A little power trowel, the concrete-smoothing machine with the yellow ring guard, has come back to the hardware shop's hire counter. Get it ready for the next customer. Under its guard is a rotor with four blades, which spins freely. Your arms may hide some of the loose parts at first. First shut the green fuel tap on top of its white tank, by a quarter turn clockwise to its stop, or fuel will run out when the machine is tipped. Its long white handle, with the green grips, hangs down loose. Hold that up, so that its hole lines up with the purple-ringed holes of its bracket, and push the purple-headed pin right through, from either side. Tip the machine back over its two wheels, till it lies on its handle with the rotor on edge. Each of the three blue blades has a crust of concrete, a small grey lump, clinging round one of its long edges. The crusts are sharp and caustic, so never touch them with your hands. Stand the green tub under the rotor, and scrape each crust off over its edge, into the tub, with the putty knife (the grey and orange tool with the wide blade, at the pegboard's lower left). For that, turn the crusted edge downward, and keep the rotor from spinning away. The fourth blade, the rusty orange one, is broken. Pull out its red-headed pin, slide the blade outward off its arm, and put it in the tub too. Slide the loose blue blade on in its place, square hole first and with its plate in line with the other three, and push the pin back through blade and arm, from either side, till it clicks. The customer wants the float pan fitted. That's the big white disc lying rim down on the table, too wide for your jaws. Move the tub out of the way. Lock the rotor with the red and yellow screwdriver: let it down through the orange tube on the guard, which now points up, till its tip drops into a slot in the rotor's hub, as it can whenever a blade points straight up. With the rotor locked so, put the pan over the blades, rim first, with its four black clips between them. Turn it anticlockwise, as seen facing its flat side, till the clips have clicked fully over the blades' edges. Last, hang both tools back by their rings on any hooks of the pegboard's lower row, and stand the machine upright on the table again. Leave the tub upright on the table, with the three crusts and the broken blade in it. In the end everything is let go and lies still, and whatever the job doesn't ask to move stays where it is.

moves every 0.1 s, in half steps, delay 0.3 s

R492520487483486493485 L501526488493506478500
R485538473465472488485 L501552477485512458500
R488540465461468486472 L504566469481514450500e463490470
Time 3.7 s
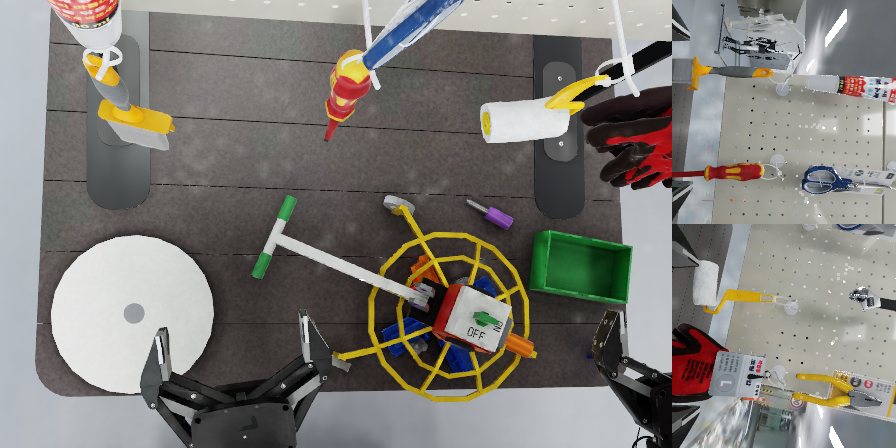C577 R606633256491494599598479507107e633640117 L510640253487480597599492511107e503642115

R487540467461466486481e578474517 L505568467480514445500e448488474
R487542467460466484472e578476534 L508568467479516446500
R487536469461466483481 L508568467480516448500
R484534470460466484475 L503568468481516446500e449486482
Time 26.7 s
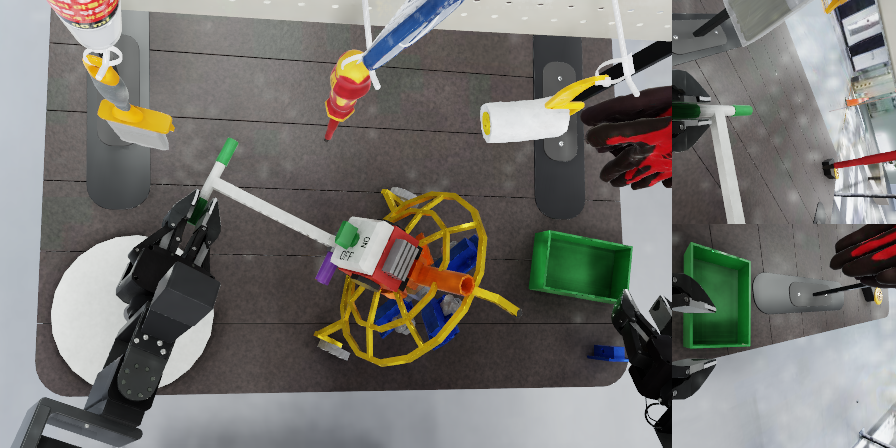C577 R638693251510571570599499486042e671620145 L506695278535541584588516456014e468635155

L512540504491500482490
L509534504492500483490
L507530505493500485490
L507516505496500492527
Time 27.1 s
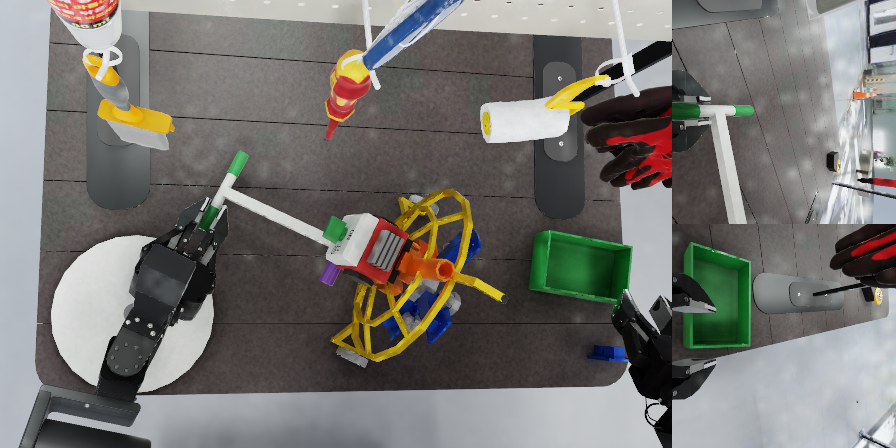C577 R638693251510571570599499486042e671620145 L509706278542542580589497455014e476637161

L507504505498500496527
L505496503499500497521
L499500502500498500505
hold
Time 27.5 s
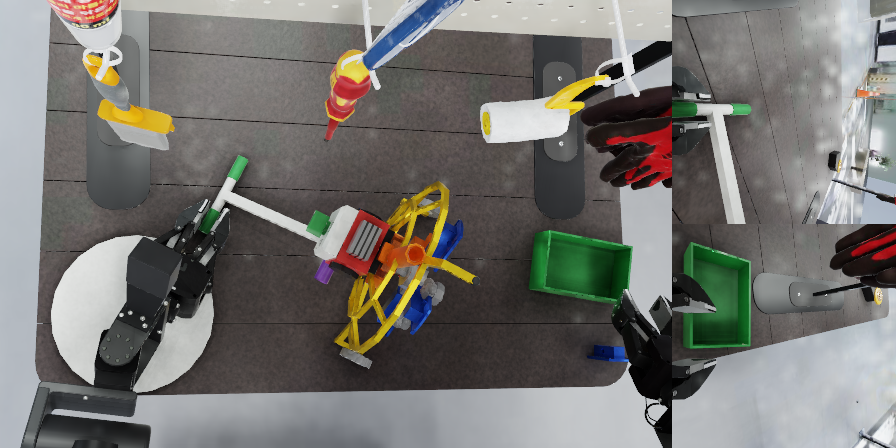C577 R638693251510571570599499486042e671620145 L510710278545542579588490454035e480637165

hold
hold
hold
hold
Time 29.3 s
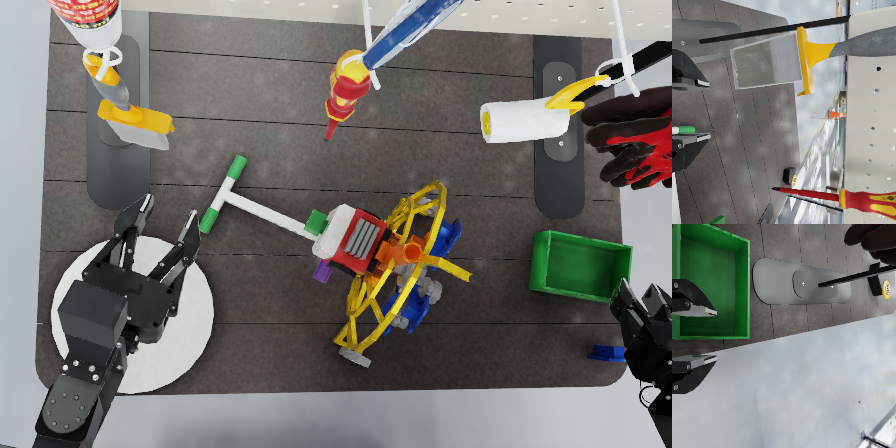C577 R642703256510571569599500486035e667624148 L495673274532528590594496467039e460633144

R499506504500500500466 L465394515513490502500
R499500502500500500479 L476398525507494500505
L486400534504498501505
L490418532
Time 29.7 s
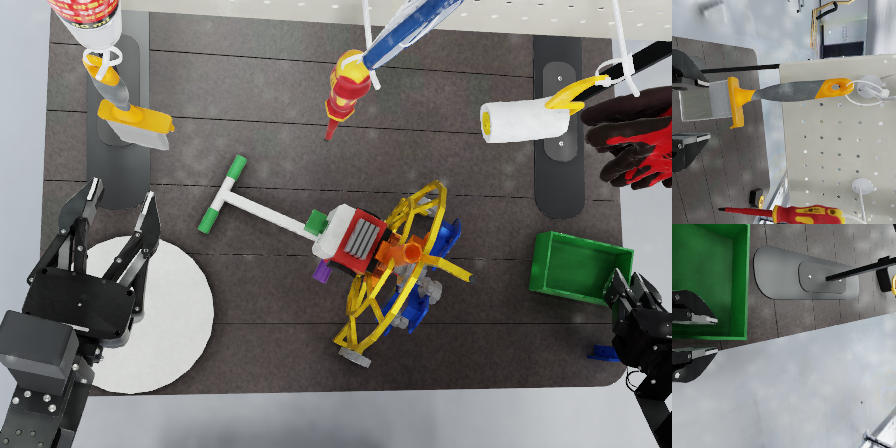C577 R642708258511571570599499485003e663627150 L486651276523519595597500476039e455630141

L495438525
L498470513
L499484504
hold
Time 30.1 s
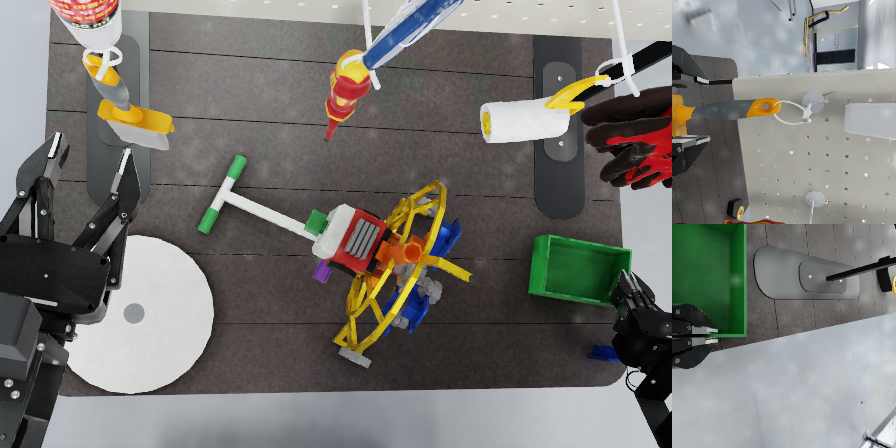C577 R642708258511571570599499485003e663627150 L484637281522518596597500477044e452627144

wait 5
R476482493500504500498
R450468485500508500498
R407478473501516503498
R387496463501526503498
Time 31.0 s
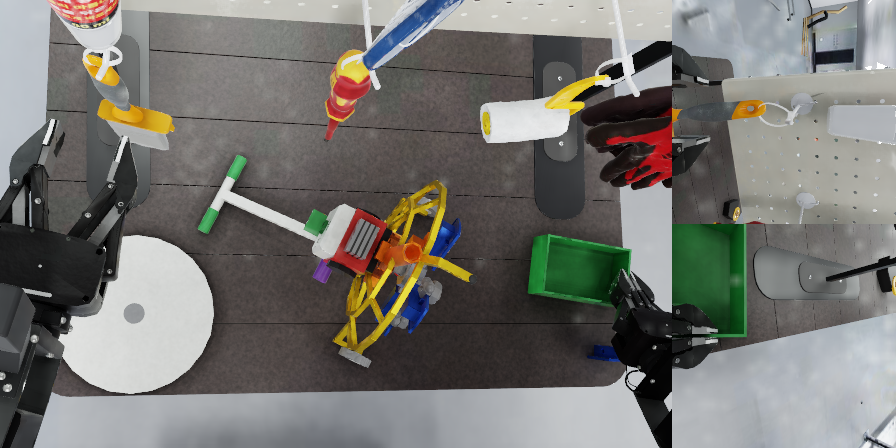C577 R641707258513571569599498483003e661628150 L484634282522517596597500477044e452626146

R370504459501526503498
R375504460499526502498
R392508477501520503498 L506502523
R409514491501512503498e414532502 L512506547
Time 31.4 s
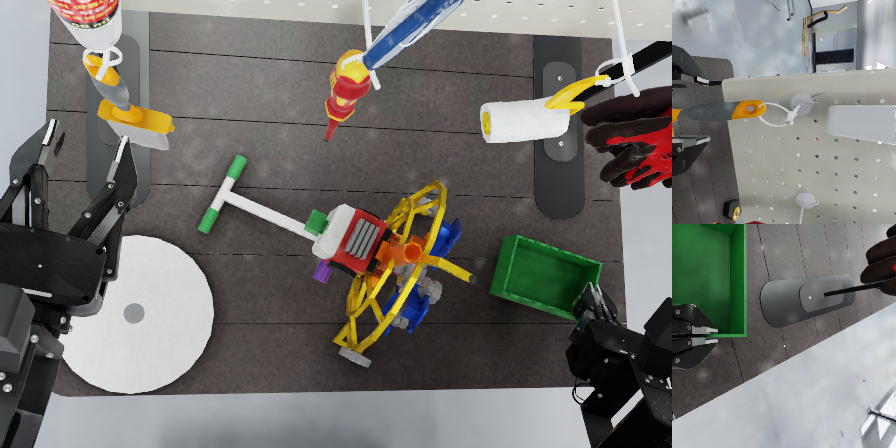C577 R621704252525571566594498467003e652635148 L484634282522517596597500477044e452627147

R433518510500506500498e429522515 L516506550
R444518522 L514506546
R456510525 L513506541
R458504522 L513508538
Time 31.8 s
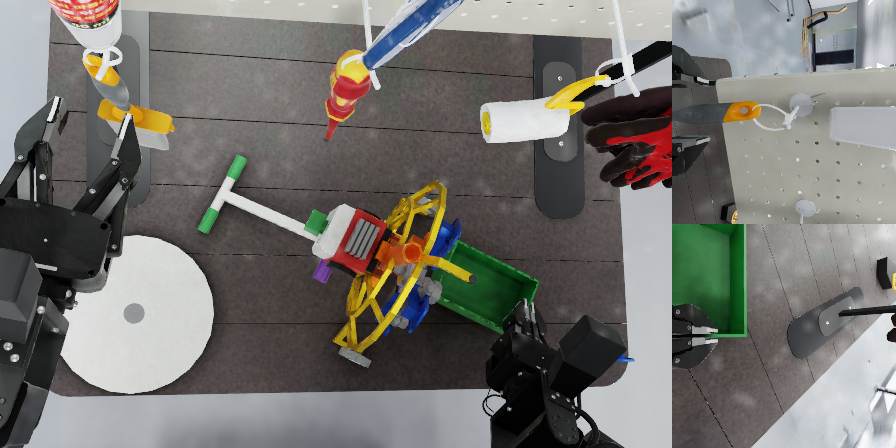C577 R601706249530571563590500457003e635642149 L485635289522517596597501478044e454627152

R461500522 L510506521500500500460
R462500520 L507502507501500498460
R478498511500500500532e494494527 L503502502500500500469
R495500504500500500532e512494521 L503502502500502500478
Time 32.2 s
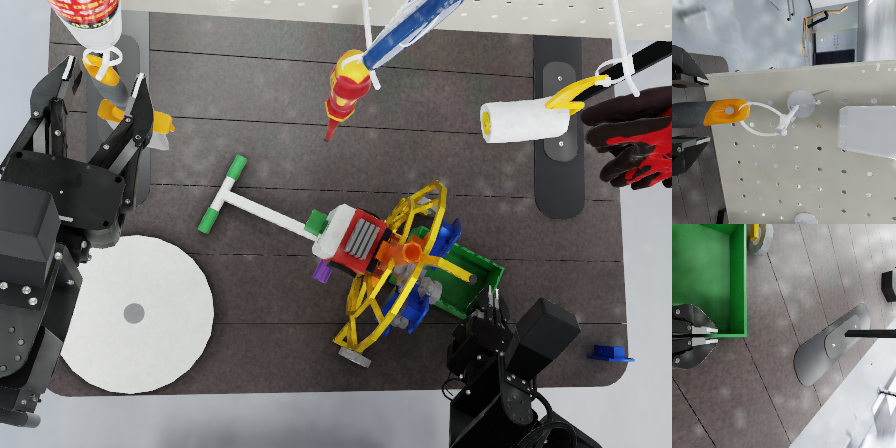C577 R593708253531571563590499457003e627643153 L487636295522518596597501478037e457628158

R505500503501500498524 L504500501500502500478
R503502499500500500507 L502500501500500500478
hold
hold
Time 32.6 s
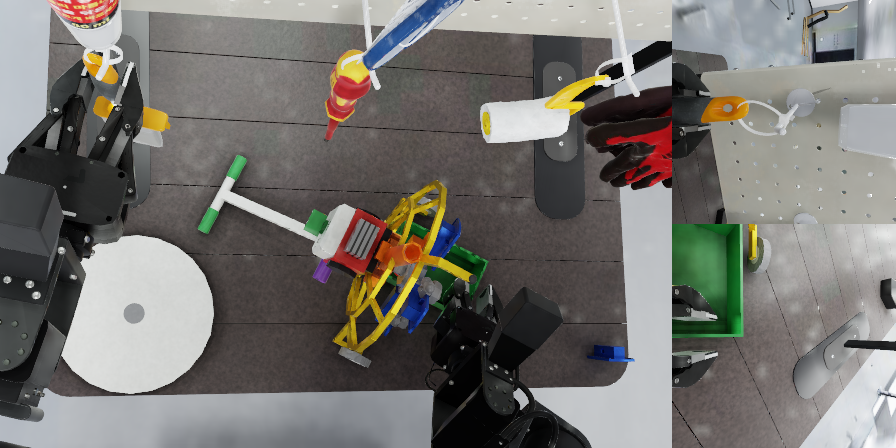C577 R589707255530571563590500457030e625643157 L487636296522517596597500477023e458628159

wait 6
L499490497
L499482494
L499480484
L495486475
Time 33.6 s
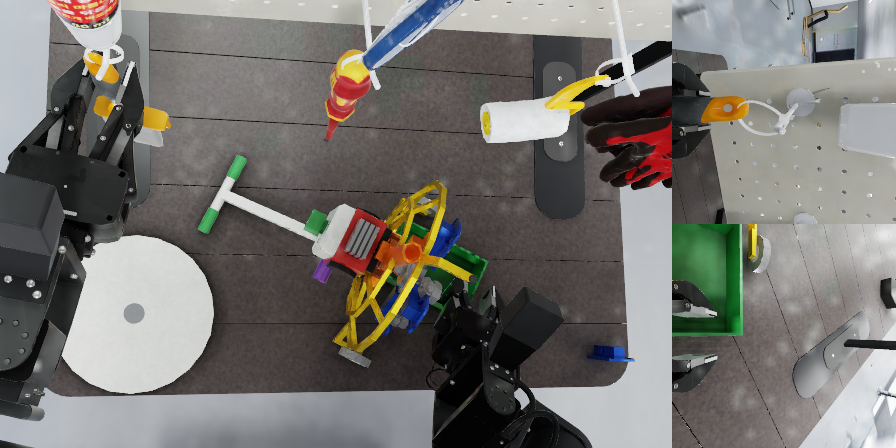C577 R590707255531571563590500457034e626643158 L488636296522518596597500477023e458628158

Re511494512 L498490464
Re511494515 L497486459
R501496503 L504488452500504500490
L507492447500506500490
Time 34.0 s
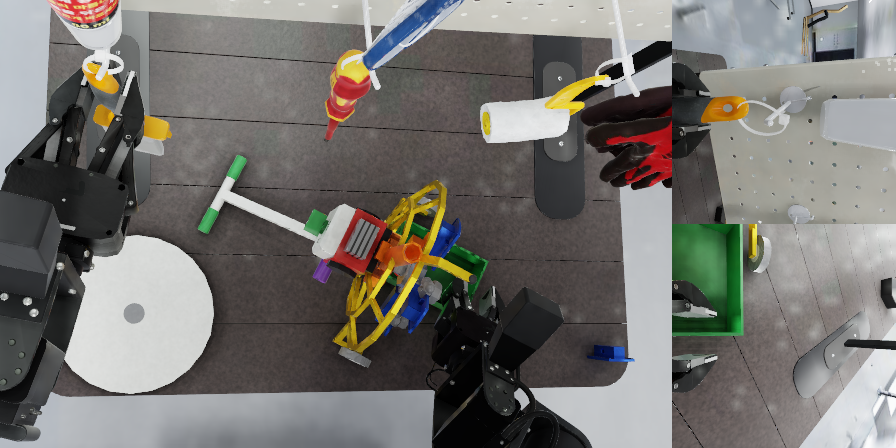C577 R590708255530572563590501456034e626642158 L488633291522517596597500477023e456628155

R498466496 L535482432500522500490
R498434489 L563470419500538500490
R501422488506486502500 L571462415502542501490
R506424487509472504500 L573462412502542501490
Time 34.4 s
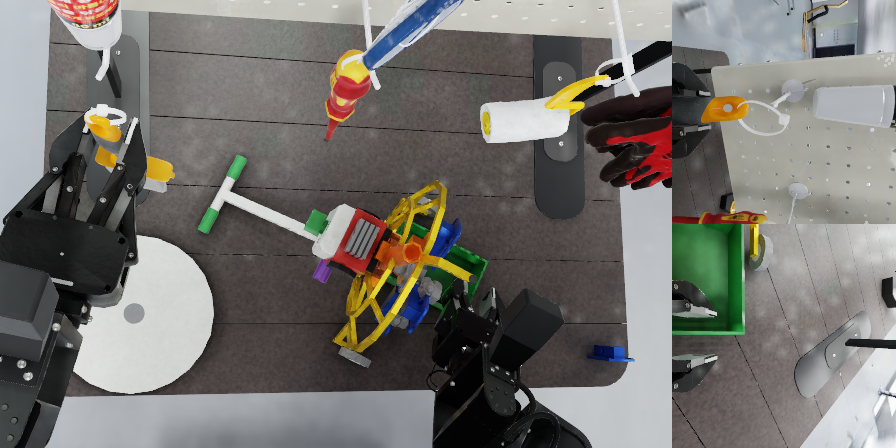C577 R590707255531571563590500456034e629642159 L490631282527518595596500472023e452626148

R514428483514456507500 L574462410502542501490
R514430483519444511500 L574462410502544501490
R519434479520442509500 L576466414502544501490
R519434479520442509500 L577466420502544501490
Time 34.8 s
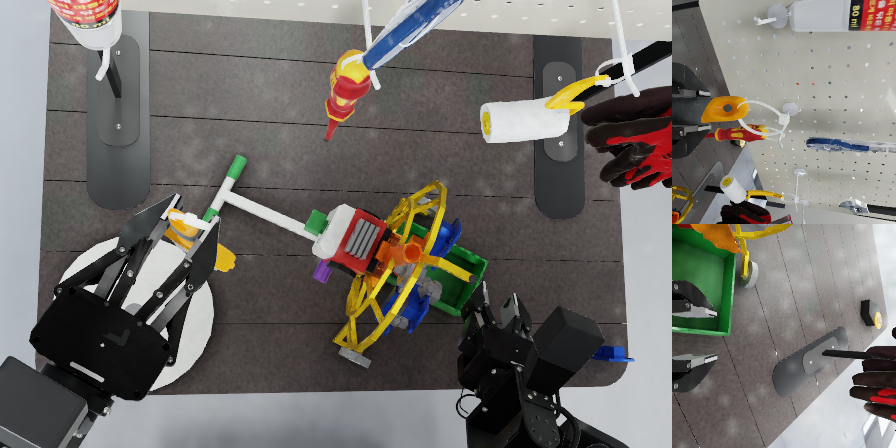C577 R590691252518569570596504471034e641638156 L506624264555517582583500444023e444620140

R521434480520442509500 L586474431502546501490
R522434481522442508500 L591480441502548501490
R517434482522442508500 L602488458502552501490
R513436485522442508500 L607494472502552501490
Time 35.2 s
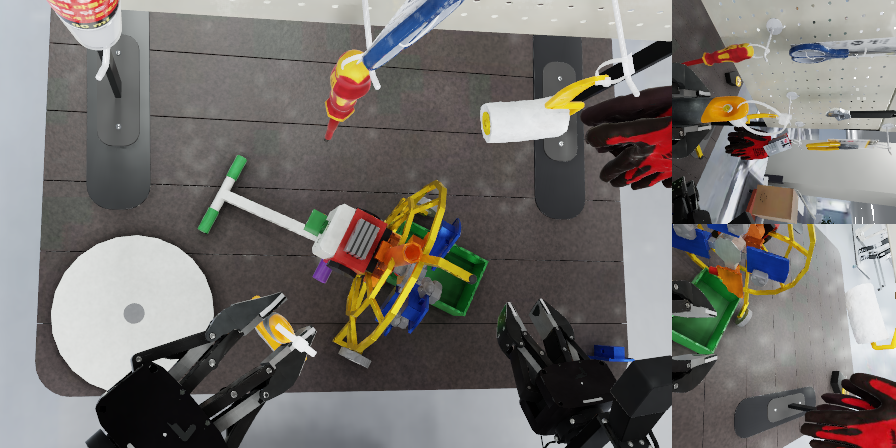C577 R592676248473555579596515522034e668621150 L524617245581517556557501418023e440614140

R504436488520444509500 L614500486500552500490
R498438492520444509500 L619504492501556498490
R486434500523444509508 L611512501503550499490
R478434504523444509508 L602520507503542499490
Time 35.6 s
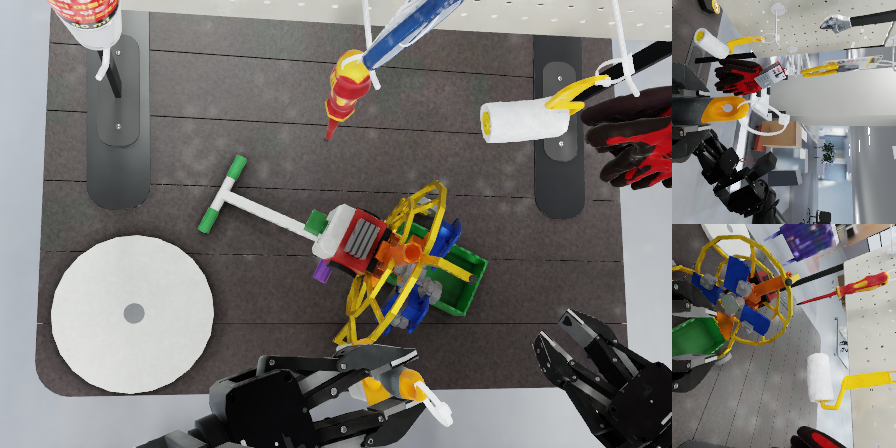C577 R592663244440542568579516560034e679607149 L543616237595518526526501403023e444616153

R468430505522444510508 L581538517500526500490
R464430509522444510500 L562554526498512499490
R466436511520452509500e466542542 L542554524
R470446511519460508500e463538543 L529544518
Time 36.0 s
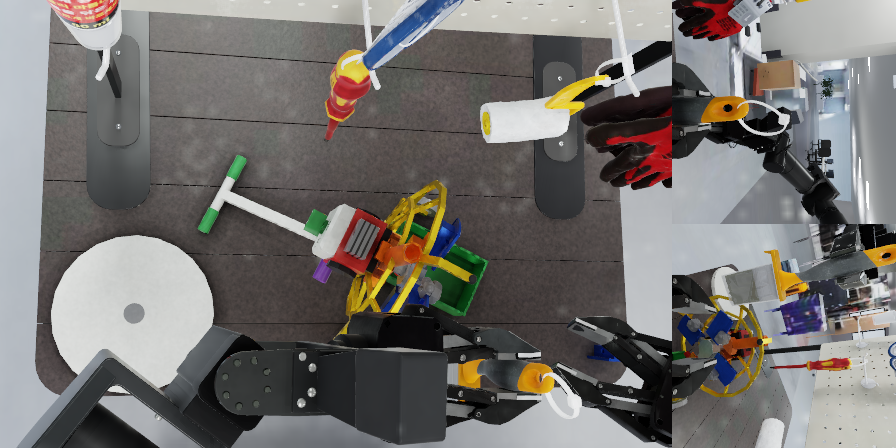C577 R586648240410526535538509592042e680605154 L567621238598518492492502400023e461623174

R486468510511480505500 L513522509
R496488512 L504506501
hold
hold
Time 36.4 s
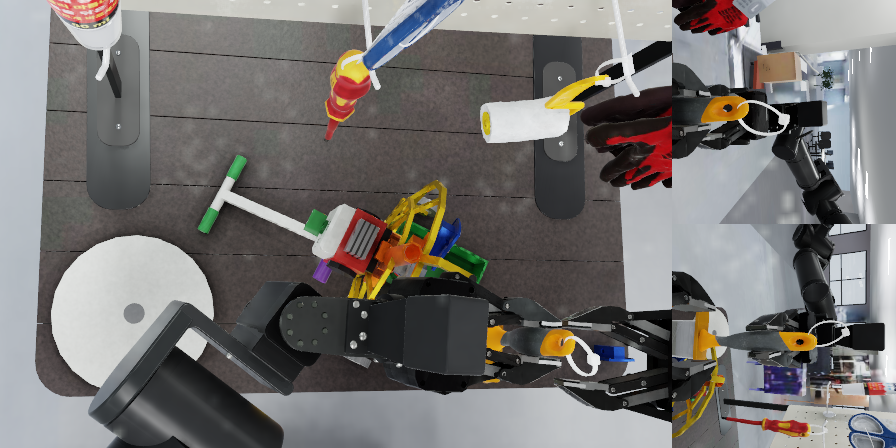C577 R580639240402518510510500599044e675610160 L573630242598517490490502401023e469626178

hold
R479504505
R458508508503500499500
R453508504
R458508505
R463506504
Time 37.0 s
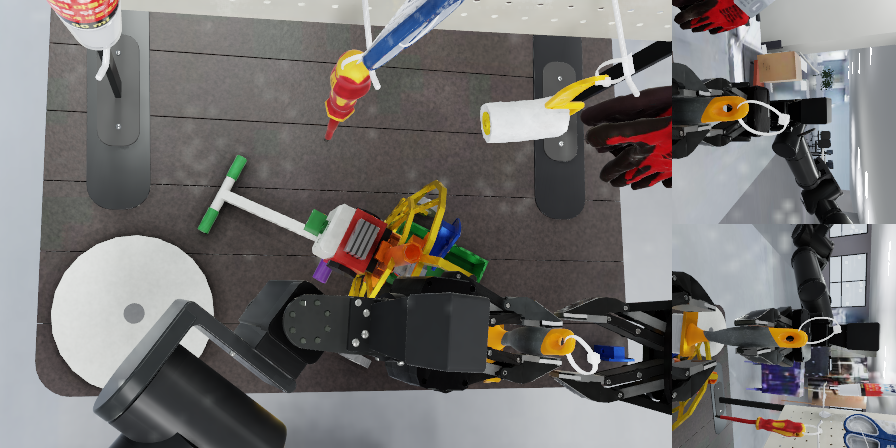C577 R578639242402518510510499599044e673612162 L573630242598517490489502401023e469626178

R463506504
R479502502500498500460
R494500501500500500460
R502500501500500500470
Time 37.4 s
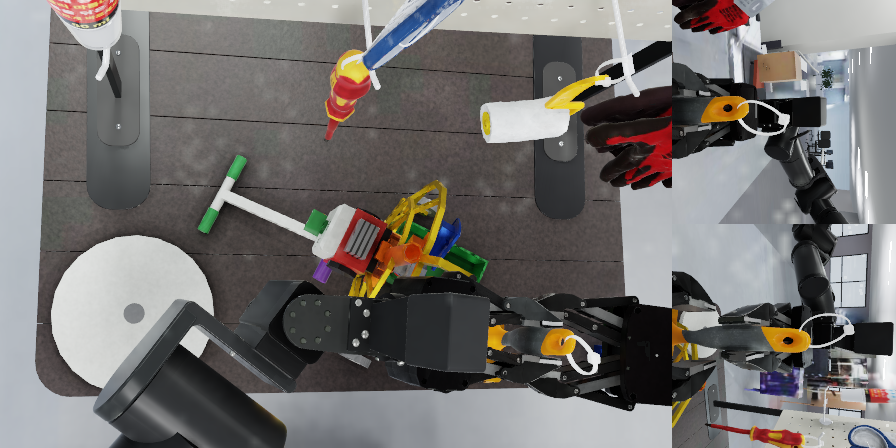C577 R568640242402518510510498599044e669616165 L573630242598517490489502401023e469626178

R500500500500500500482
R500500500500500500482
R500500500500500500482
hold
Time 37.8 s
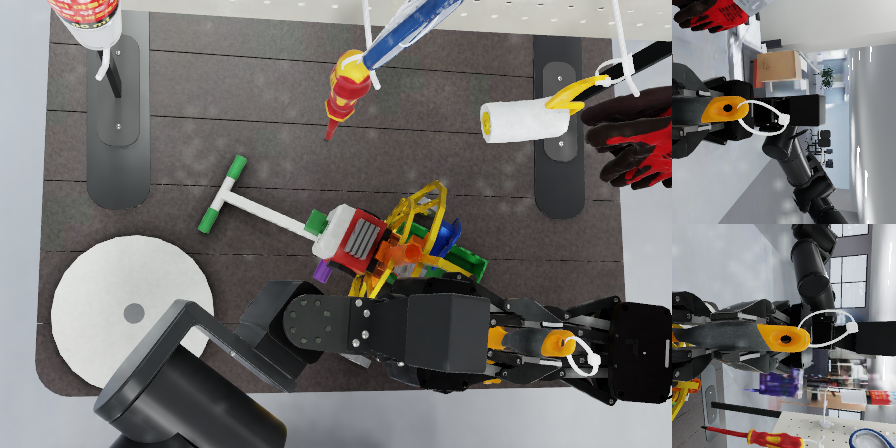C577 R567640243402518510510498599020e668616166 L573630242598517490489501401023e469626178

hold
hold
hold
L499500502500500500520
L499500502500500500520
L500500500500500500517
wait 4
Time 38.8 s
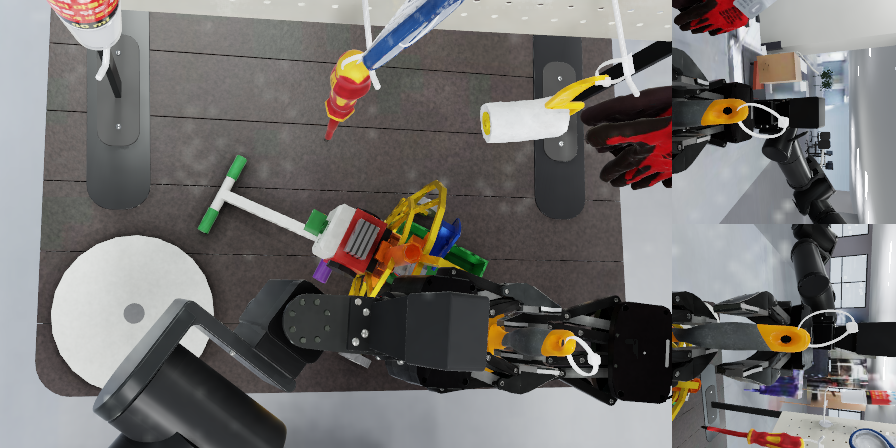C577 R568640243402518510510498599020e668616166 L573630242598517490490502401041e469626178

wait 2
L476498500502500501500
L449494504
R522508518501508506490 L442512492522486510500
R544514535502518511490 L455532474542476519500
R555522547501524513490 L465548452551474525500
R554522549501524513490 L467552448555470526500
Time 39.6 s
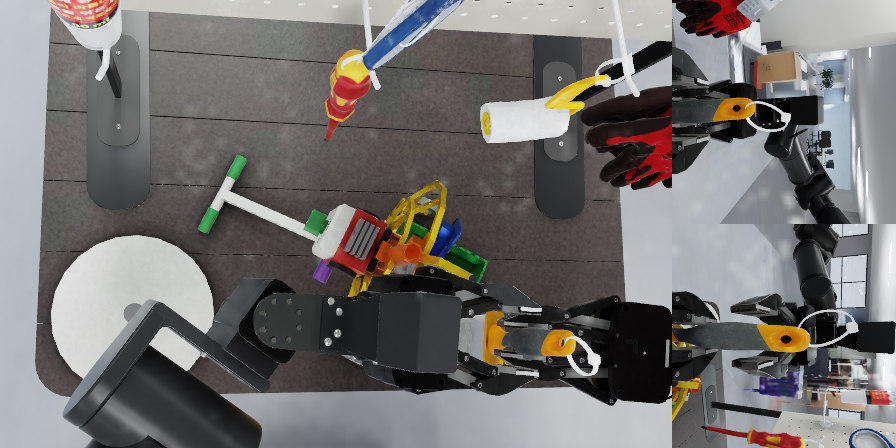C577 R568640243402517511511497599020e668617165 L567630243598519493492506400041e465624175

R538522558503528514490 L471556444558470525500
R523524565503530517490 L475560441555470526500
R510522560503526517490 L481562450552472526500
R505522557501524513490 L483564461554470527500
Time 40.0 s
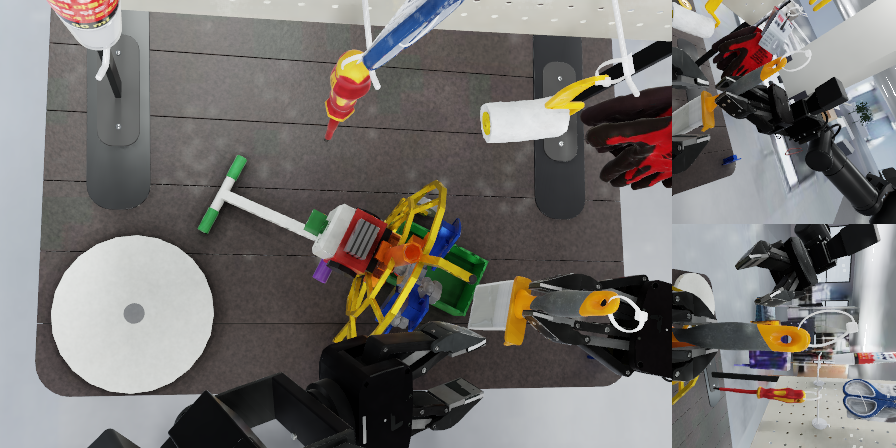C577 R578644253404508527527497596020e666620163 L559638237591532527510546412041e451622159

R503510534500514507490 L490566476555470526500
R502500511 L495570482552470526500
R504496505 L499574497551468525500
R502496504 L502578504552468523500
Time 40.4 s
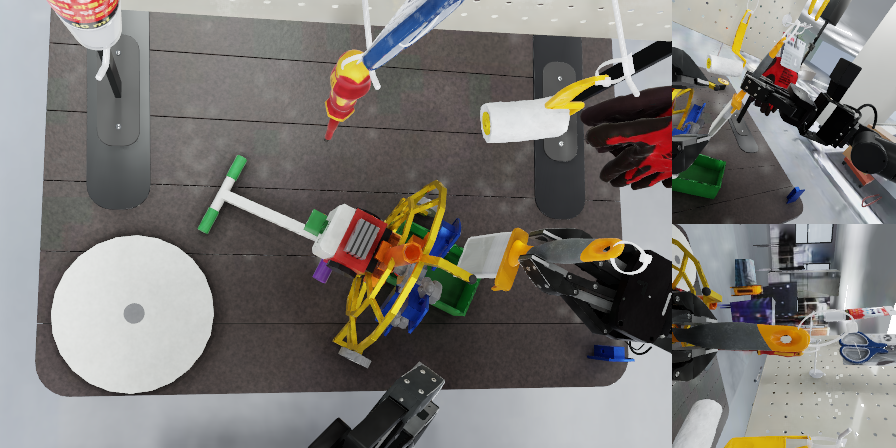C577 R580649264410498543543500590020e658626163 L554649232573528563515583446041e447622146

R502496504 L503570507546474522500e585560469
R503496502 L504562505537478521500e580548475
R503496502 L498538503519486511500
R502496504 L502520497
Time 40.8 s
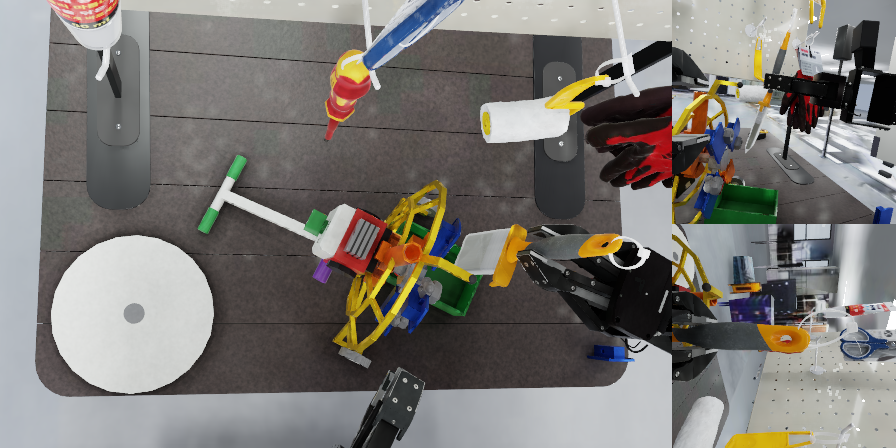C577 R580649264410498544544500590020e657627164 L553661233551507585506599488041e458632139

R502496504 L499504497
R503496502
R503496502
R502496504
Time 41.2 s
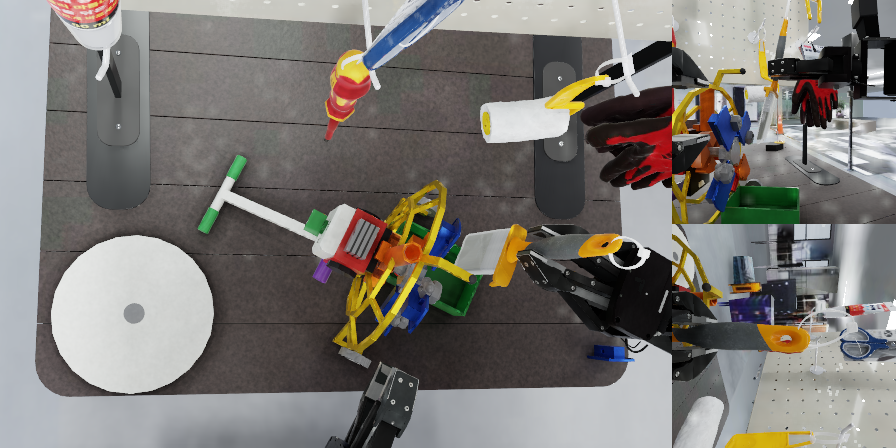C577 R580649264410498544544500590020e657627164 L553667234544500590500600500041e468637137

R502496504
R503496502
R503496502
R502496504
R502496504
R503496502
R503496502
R502496504
R502496504
R503496502
R503496502
R502496504
R502496504
R503496502
R503496502
R502496504
R502496504
R503496502
R503496502
R502496504 L510500521
R502496504 L521502544500502500500
R503496502 L526494554
R503496502 L523490555500502500500
R502496504 L522480549500502500494
R502496504 L520470545501500498494
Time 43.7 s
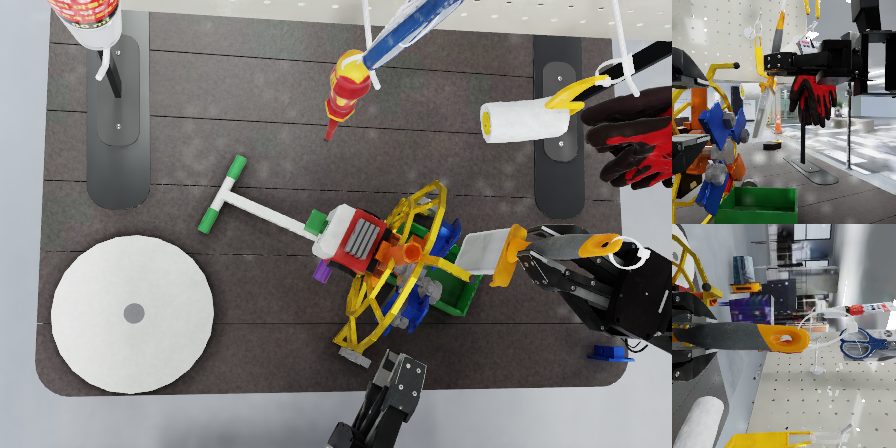C577 R580649264410498544544500590020e657627164 L556668238545500589500600500041e470638140

R503496502 L519470540
R503496502 L517474536
R502496504 L513482531
R502496504 L511486527
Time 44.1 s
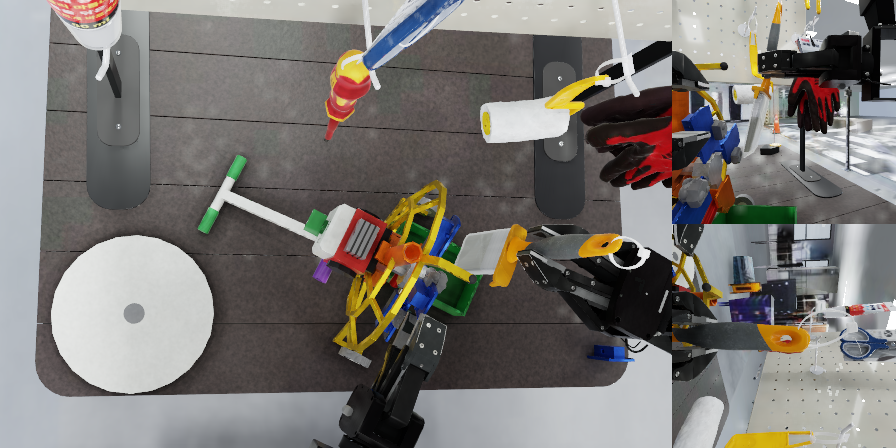C577 R580649264410498544544500590020e657627164 L560665247546500589499600500037e474640146

R503496502 L506492516
R503496502 L502494508
R502496504 L485502475
R502496504 L470508445
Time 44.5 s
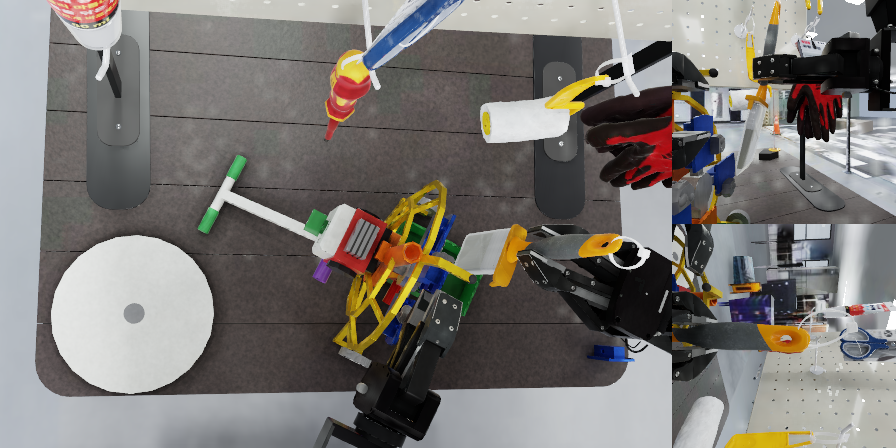C577 R580649264410498544544500590020e657627164 L563662252546500589500600500036e475640149

R503496502 L456530419499500502518
R503496502 L456542409499502502518
R502496504 L473572437497502501512
R502496504 L489594470
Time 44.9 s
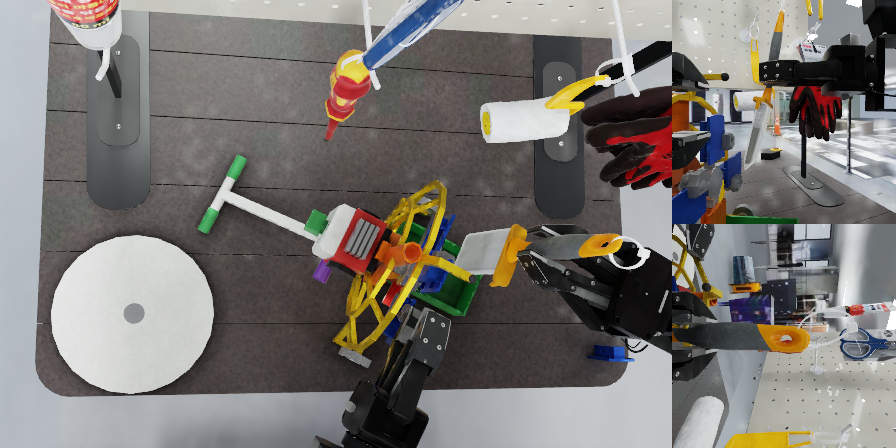C577 R580649264410498544544500590020e657627164 L558663246545499589500600501039e473639145

R503496502 L498584492e535516492
R503496502 L501566496e532514495
R502496504 L497532501
R502496504 L499510502
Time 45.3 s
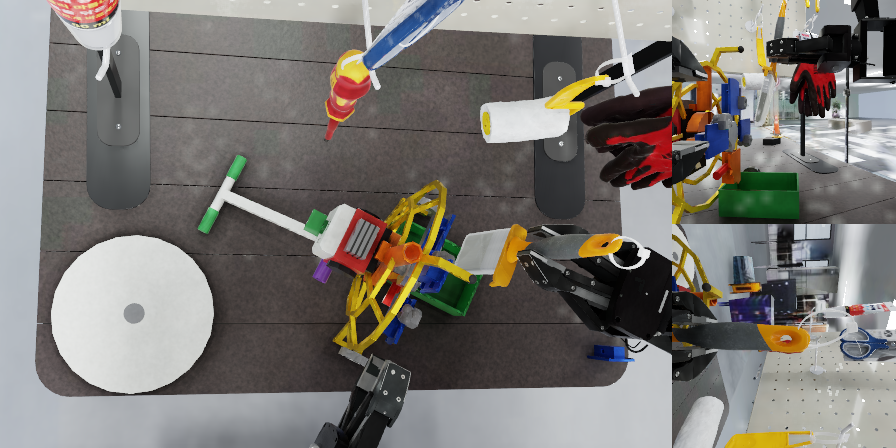C577 R580649264410498544544500590020e657627164 L554680235547500588500600500053e471639138

R503496502
R503496502
R502496504
R502496504
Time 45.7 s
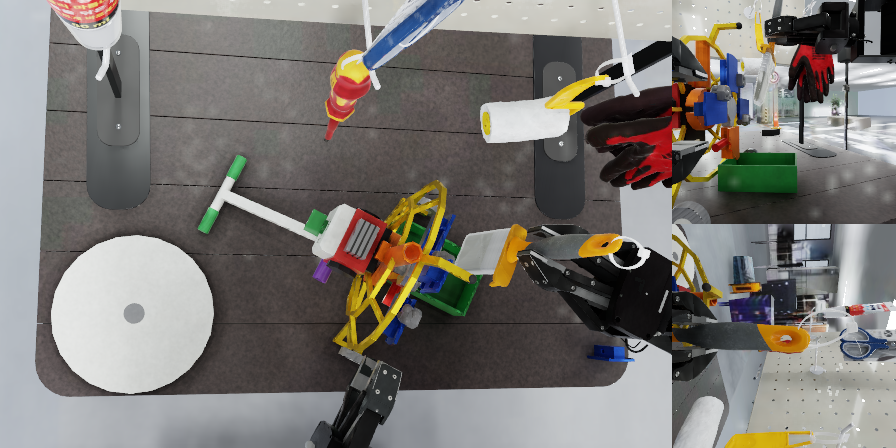C577 R580649264410498544544500590020e657627164 L554684235546500589500600500053e474640138

R503496502
R503496502
R502496504
R502496504
R503496502
R503496502
R502496504
R502496504
R503496502
R503496502
R502496504
R502496504
R503496502
R503496502
R502496504
R502496504
R503496502
R503496502
R502496504
R502496504 L507500515
R503496502 L514498529
R503496502 L515496535
R502496504 L513498531
R502496504 L508500517500500500486
R503496502 L501502506500500500486
R490496510 L498502499500500500486
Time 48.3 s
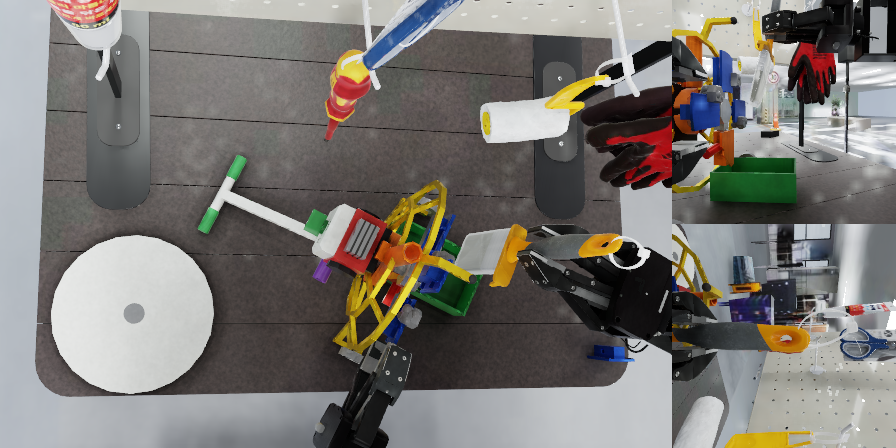C577 R580649264410498544544500590020e657627164 L557683241546500589500600500053e476641141

R477496516 L498500499502500501493
R482496512
R495498504
hold
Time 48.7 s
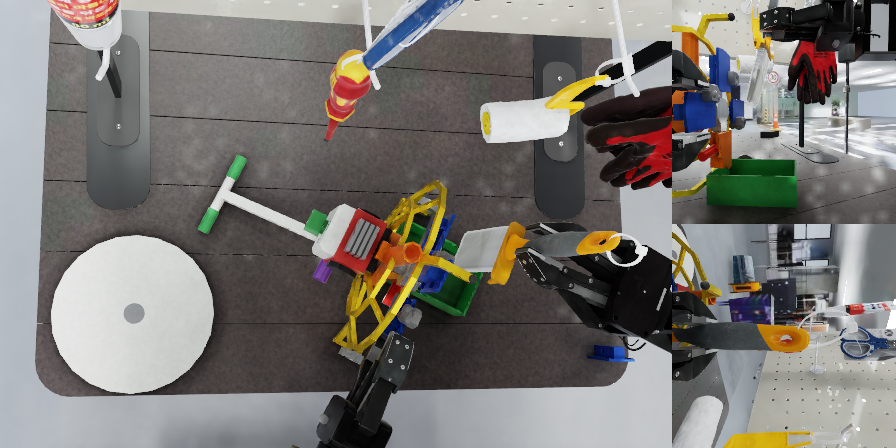C577 R578649266410498544544500590020e657627164 L557683241546500589500600500037e477641142

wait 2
R497506508
R493512514502504501490
R493516510
R497518505
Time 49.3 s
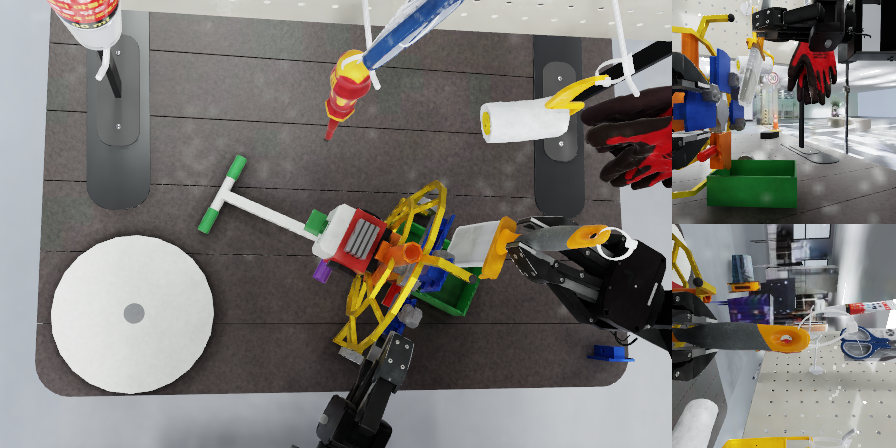C577 R577649267410497544544500590020e655628165 L557683241546500589500600500036e477641142

R499522502
R497524501
R498528499
R500528500
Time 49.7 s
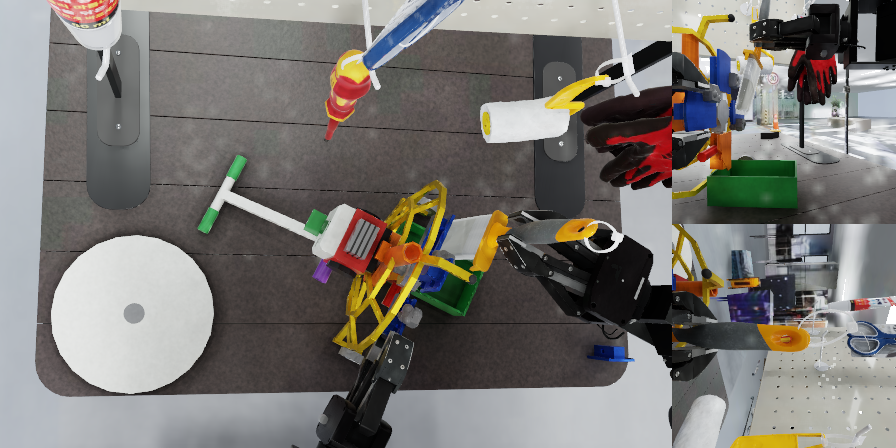C577 R576652268411497546546499589020e652630167 L557683241546500589500600501036e477641142

R500518500
R499504502
R517482492
R537468482
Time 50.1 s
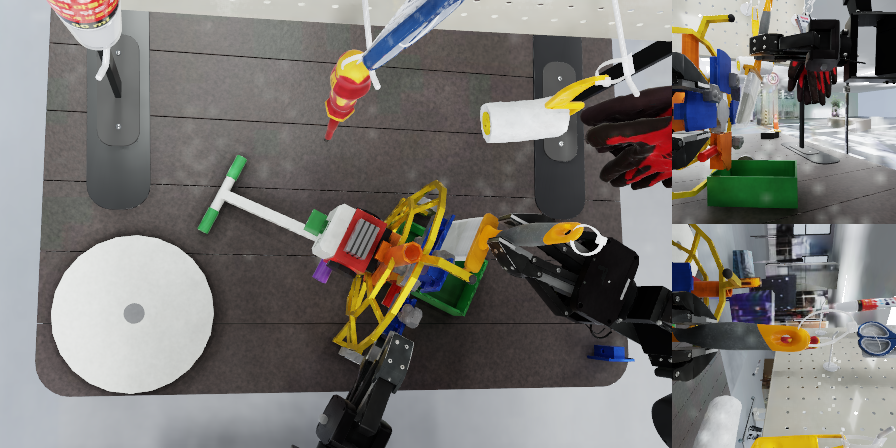C577 R576658268411497546546500589020e650631167 L557683241546500589500600501036e477641142

R536454483
R520448489
R506464495
R504488498
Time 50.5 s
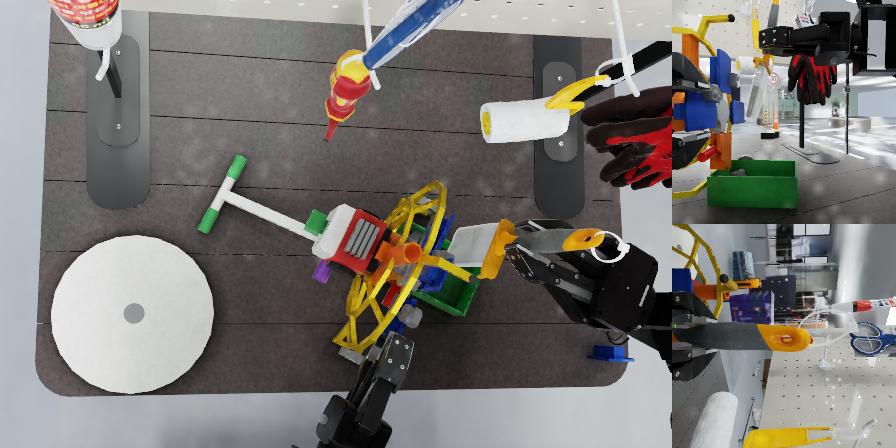C577 R581653266411497546546500589020e654629165 L557683241546500589500600501036e477641142

hold
hold
hold
hold
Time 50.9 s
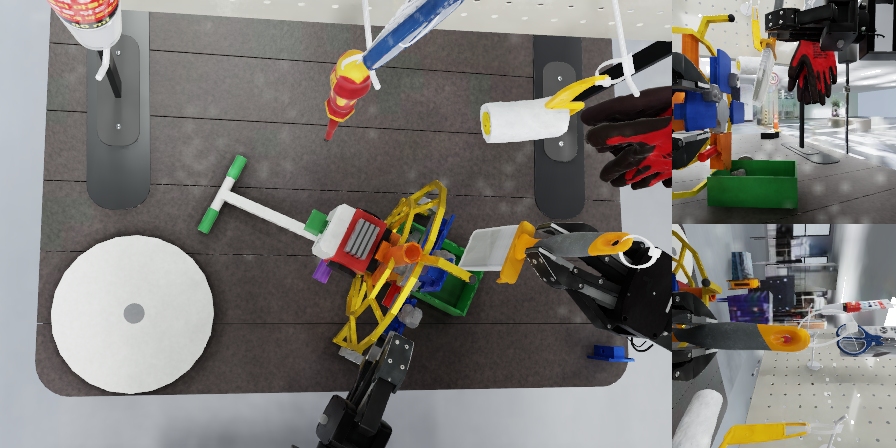C577 R581648265411497545545499589020e658627163 L557683241546500589500600501036e477641142

L500484500498500499510
L498468499498498499510
L502450501501500498507
L503442502
L507438515501500498496
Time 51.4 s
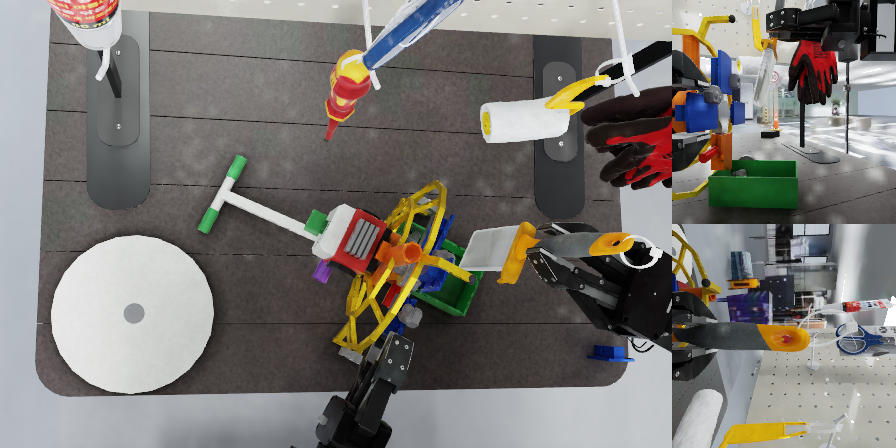C577 R582648265411497545546499589020e658627163 L556680241546501589499600500044e476641142

L511438522501498498495
L515444532503500499491
L516452537503500499494
L516462537
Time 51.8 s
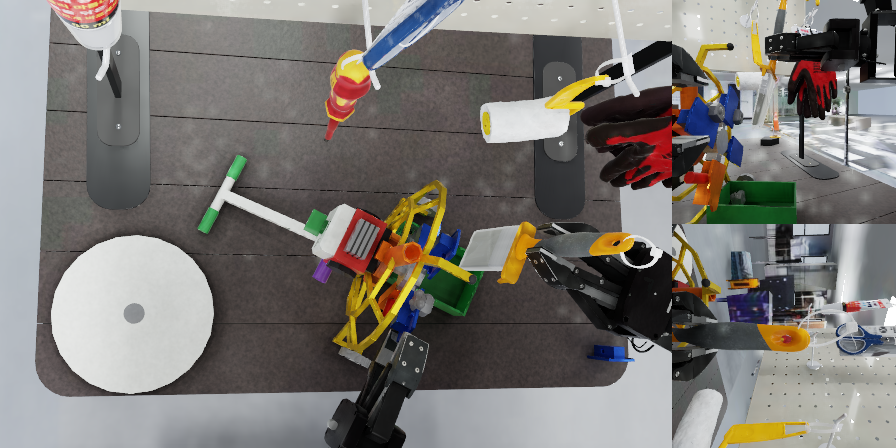C577 R582648265411497545546499589020e658627163 L558670243546501589499600499042e473640142

L518468534
L515476527
L513482523
L507490515
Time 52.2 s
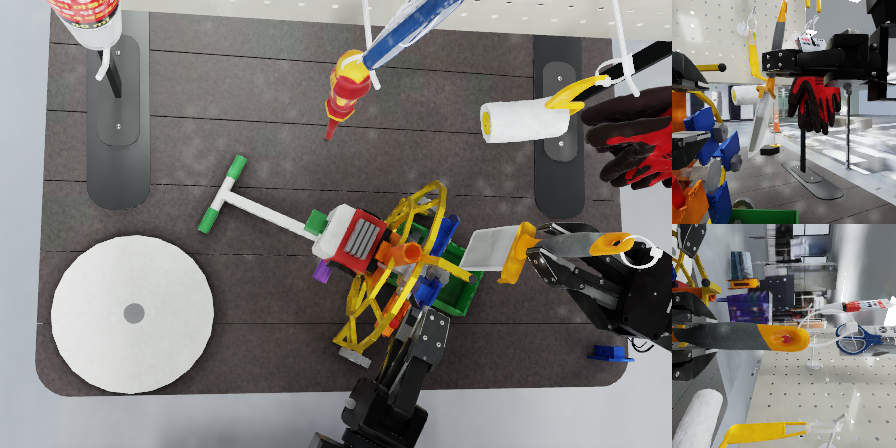C577 R582648265411497545546499589020e658627163 L560664249546501589499600500037e475640146

L504494508
L487502474
L473506445
L460528421498500499517
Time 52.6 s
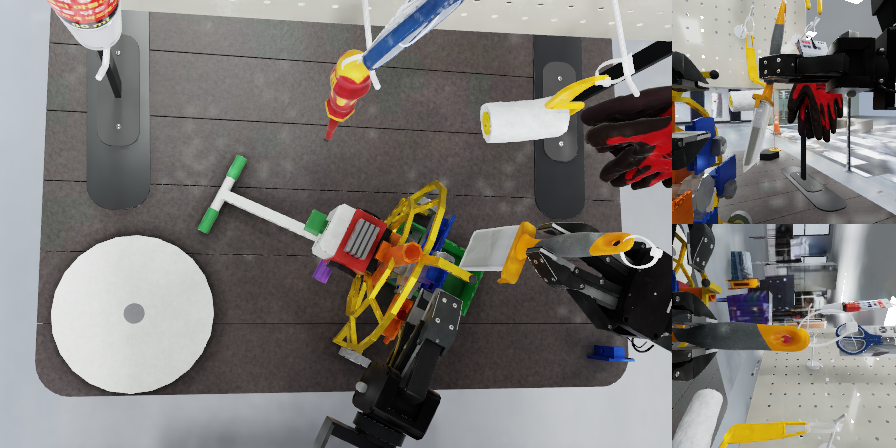C577 R582648265411497545546499589020e658627163 L562662252546500589499600500037e475640147

L457538410498500499517
L473570437498500499512
L492592470
L498582492
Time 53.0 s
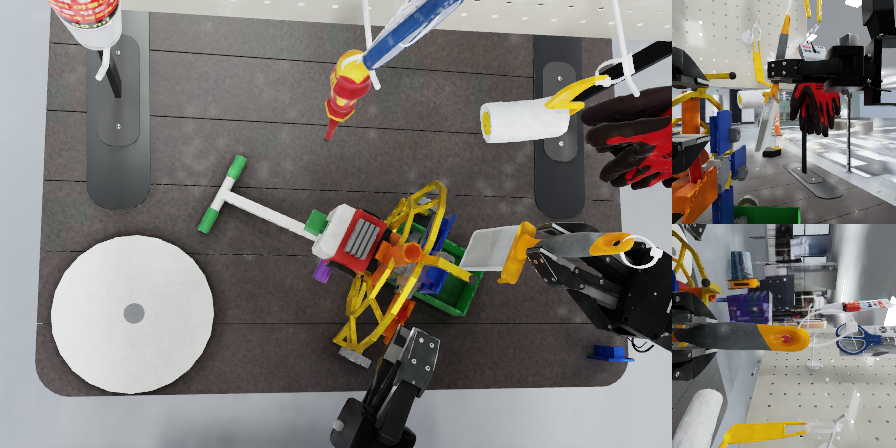C577 R582648265411497546546499589020e658627163 L556665241546499589499600501046e471639141

L502562497
L503530502
L503508502
L505496503
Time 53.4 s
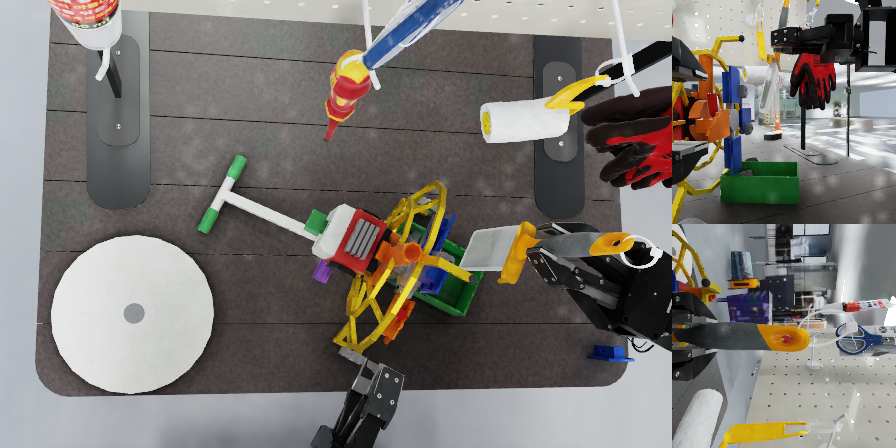C577 R582648265411497546546499589020e658627163 L553682234545500589500600501054e472639137

L504496501
L504498501
L504498501
L504498501
L504496501
L504496501
hold
L503498502
L503498502
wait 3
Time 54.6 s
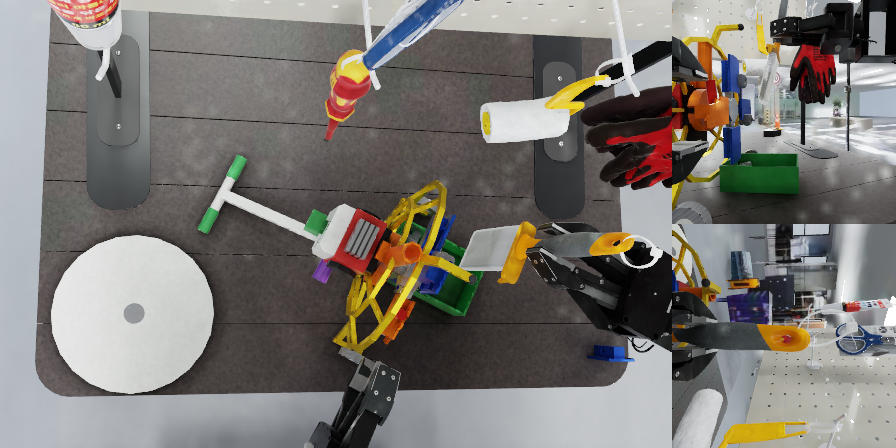C577 R582648265411497546546499589020e658627163 L553683235546500589500600500054e474640138

L509502518500500500496
L518504534
L520502541500500500491
L517504539500500500493
L509502523500500500482
L500500507500500500485
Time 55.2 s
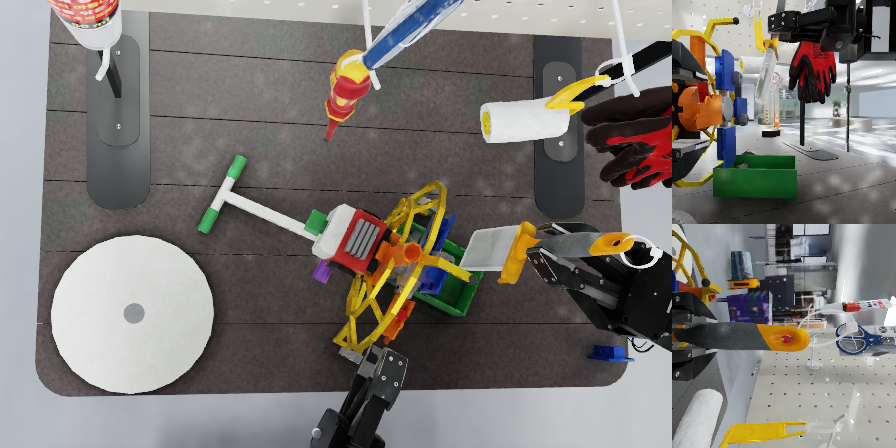C577 R582648265411497546546499589020e658627163 L556684239546500589500600500050e476641140

R487500508 L497500501500500500486
R475500515 L497500501499500502494
R479500510
R493500503
